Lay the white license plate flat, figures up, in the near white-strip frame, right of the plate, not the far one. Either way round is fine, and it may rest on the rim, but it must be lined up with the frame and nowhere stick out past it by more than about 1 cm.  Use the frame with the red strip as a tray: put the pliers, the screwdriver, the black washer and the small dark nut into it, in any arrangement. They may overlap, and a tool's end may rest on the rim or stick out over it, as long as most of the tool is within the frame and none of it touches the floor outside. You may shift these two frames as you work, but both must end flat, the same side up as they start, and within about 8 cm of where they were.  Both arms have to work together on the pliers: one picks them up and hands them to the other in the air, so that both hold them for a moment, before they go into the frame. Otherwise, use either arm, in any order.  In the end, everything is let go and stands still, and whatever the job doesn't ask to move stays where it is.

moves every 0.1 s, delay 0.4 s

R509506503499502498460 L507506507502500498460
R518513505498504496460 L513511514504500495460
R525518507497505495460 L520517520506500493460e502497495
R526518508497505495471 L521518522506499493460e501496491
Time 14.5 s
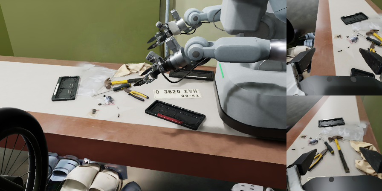C530 R501630609417555498499501600102e654577623 L490633508422558525529499596102e635580464

R527518509497505494483e515489501 L523521522505500492469
R527518508497505494492e513489503 L523520523506500492481
R527517508498505494500 L522520522507499492494
R527518508497505494500 L523520523507500492500e498497490
R526518508497505495500 L523520523506500492500e495497484
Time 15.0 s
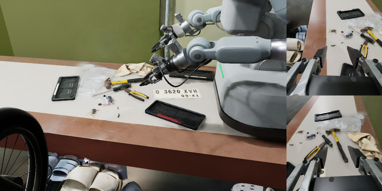C530 R511638612421561502506506600049e660575620 L497639516427562529527488595043e636579463

R527519509497505495500 L522520521505501493500
R528520508497506494500e511489503 L521518523506500493500
R528520509497506494500e509489505 L522520522506499492500e497500495
R528520507498504494500 L523520523507499492500e494499490
R528520508498505494500 L522520522506501493500
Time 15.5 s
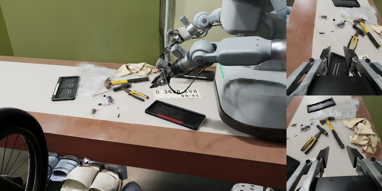C530 R524647616427569505515510598045e666570619 L508648527436568536524474593031e637579462

R528519509497506494500 L522520522506500492500
R528520509497505494500e507491503 L521519523506499492500
R528520509497505494500e506491506 L521518523506500492500e491502492
R528520509498505494500 L522519523506500492500e487501486
R529519509498505494500 L521520520505501493500
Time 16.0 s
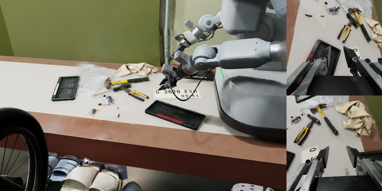C530 R538656620435576507526513596045e671565618 L519657538445572543519460590031e636579461

R528519509497505494500 L523520523506500493500
R528520509497506494500 L522519522506499493500
R528520509497506494500e503493505 L522519522507499492500e491504497
R529520508497505493500e503493509 L522519522507500492500e487504494
R528519509498504494500 L521520519505501493500
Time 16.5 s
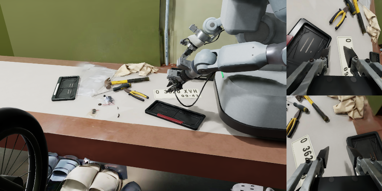C530 R551665623444582509536515592045e675562618 L530666549455573551512448585031e634580461

R518512505499503496500 L514512513503500496500
R516511505499503497500 L511510511503500496500
R515510504498503497500e500496507 L511510513504500496500e489503496
R517511505498503496500e500495509 L512511513503500496500e488503494
R512508504499501497500 L510510507501500497500
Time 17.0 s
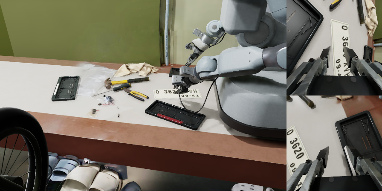C530 R564674627453588509545516588045e676559619 L540674560463572559504438579031e631582462

R510507502499501498500 L508507506501500497500
R510506502499501498500 L506506507502500498500
R509506503 L505505507502500498500e492502496
R507505503500502498500 L505505505e491502495
R507505503e498497509 L504505503501501499500
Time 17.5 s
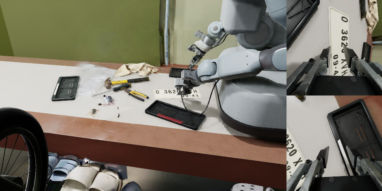C530 R570679629457590508550516585045e677558621 L545679565467572562499434576031e628583462

R506504502499501499500e498496511 L505504504502500498500
R507505502 L505505504
R505504500499501499500 L503503503
R503502501 L502501502e495501496
Le494500495
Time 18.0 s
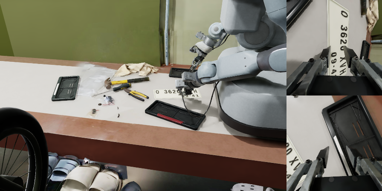C530 R574681630459591509553516584045e677557622 L548681568469570564497432573031e626584462

hold
hold
hold
hold
R502508497500499500500
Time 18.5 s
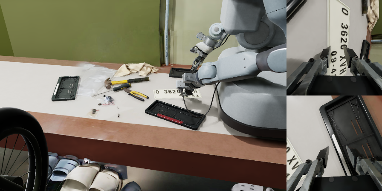C530 R575682630460591508553516583045e677557623 L549682569470570565496432573031e625584461

R503514494501497500500
R503512494
R501511496
R499511499
R500510499
R500505499500500500460
R500502498499500500460
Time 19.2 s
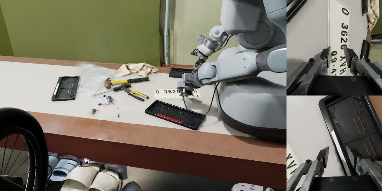C530 R576686629460591508551515585045e676558623 L549682568470570564497432573031e625584461

R499500499499500500468
R500500500500500500484
R500500500501499500485
R500500500500499500485
R497500497500498500490
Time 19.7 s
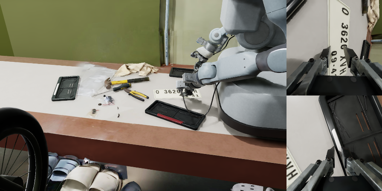C530 R576689629460591507551516584016e674560623 L549682568470570564497432573031e625584461

R495500496500495500490
R495500495500495500490
R495500495500495500490
R494500494500494500490
R495500495500495500490e494499512
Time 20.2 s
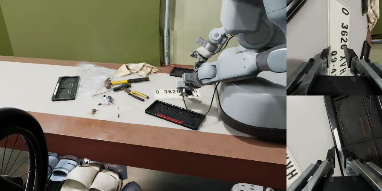C530 R575689628460591507550515585015e674560623 L549682568470570564497432573031e625584461

R498500497e496499509
hold
hold
hold
R499500499500500500514
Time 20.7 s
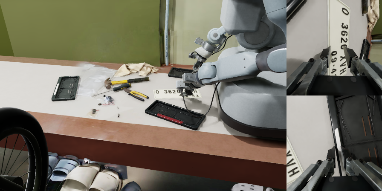C530 R573689626460592504543515589014e672560627 L549682568470570564497432573031e625584461

R499500499500500500514
R500500500500500500512
hold
hold
hold
hold
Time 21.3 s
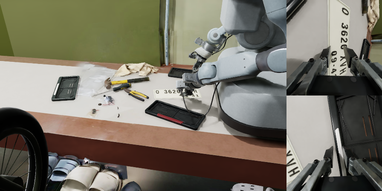C530 R573689626460591504542515589025e672560628 L549682568470570564497432573031e625584461

R499488499500500500514
R498476498499500500514
R488479488497499503510
R480487479495498505500
R477495471493498505500
R475497470493498505500
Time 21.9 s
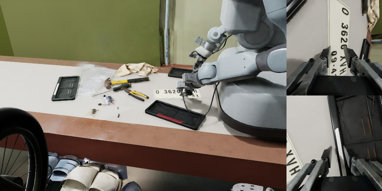C530 R573687626460592503543515589034e672559628 L549682568470570564497432573031e625584461

R476499470492497506500e489510504
R477500471492497506500e489510504
R478501473492497505500
R477500472491498506500
R486500483495499504500
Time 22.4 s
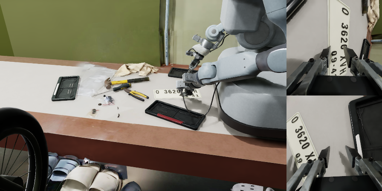C530 R563682614453588493538527588040e671560628 L549682568470570564497432573031e625584461

R490501486496499503500
R487500483494498504500
R486500482494498504500
R492501490497499503500
R493500491497499502500
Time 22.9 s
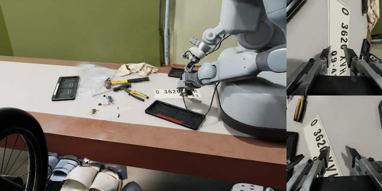C530 R554682602446582480532541585040e667565629 L549682568470570564497432573031e625584461

R493500491497499502500
R492499491497499502500
R495501492497500502500
R495500493497500502500
R496501493497499501500
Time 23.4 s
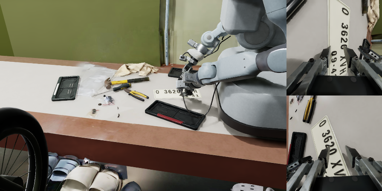C530 R549681596442577473527549583040e664567628 L549682568470570564497432573031e625584461

R494500493498499502500
R495500495
R498500496
R499500498
hold
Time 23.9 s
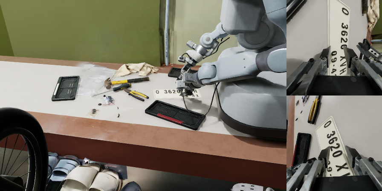C530 R546681593440574469524554581040e662569628 L549682568470570564497432573031e625584461

hold
R501505498496502500500 L499504500
R502510497493504501500 L499509499
R503509500496503500500 L499506500
R502505502 L500502501
R499500502 L500499503
L500499503
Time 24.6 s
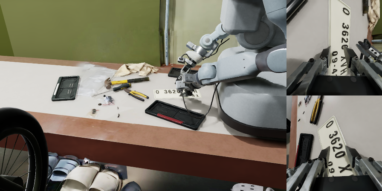C530 R546682591439571466524558578040e662570627 L549683568470570564496432573031e624584461

L500498503
L500499502
hold
hold
hold
hold
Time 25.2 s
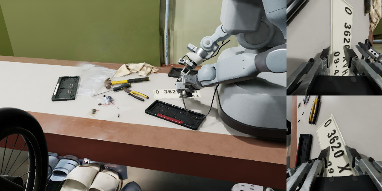C530 R546684591438571466526559576040e661571626 L549684568470571564496432573031e623585462

R499506499502499499500 L500502501501504499500
R499512499504499497500 L500504501502507497500
R500509497503499498500 L498506497501508497500
R500503497 L498506497501508497500
R501502498 L499505499501504498500
R500503497 L498505499e487501494
R500504496 L502505500e490500494
R500503495 L501505499
R501502495 L500503501
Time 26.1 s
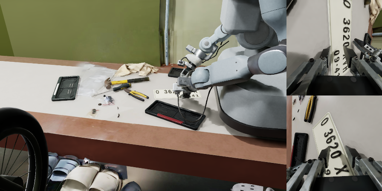C530 R546687592440574468527556579040e660572626 L549685569481569569502430571031e617586460

R501501494 L499502502
R500500494 L499501504
R500500494 L500501503
R501499494 L500499503e494500497
R502498492 L501498503e494500496
